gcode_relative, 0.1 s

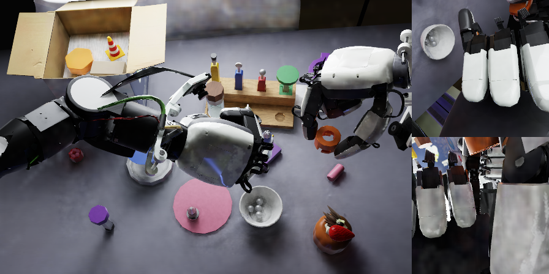R 431 -134 136, -68 55 -47, -64 -77 1, 31, tips 40 99 68, 43 42 73, 22 73 5, 37 71 -9, 48 71 -25. L 457 -3 115, 21 -7 -98, -48 -87 -4, 80, tips 40 -126 73, 41 -20 78, 22 -72 11, 34 -72 -3, 47 -70 -18. Camera 136 -7 712, 47 7 -88, 1 -100 -8

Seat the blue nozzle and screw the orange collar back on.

T1 G91 G1 X2.9 Y7.6 Z-0.9 A0.1 B-0.2 C0.0 S22.4
T2 G91 G1 X-0.3 Y1.1 Z-2.9 A-0.2 B-0.6 C-0.5 S90.0
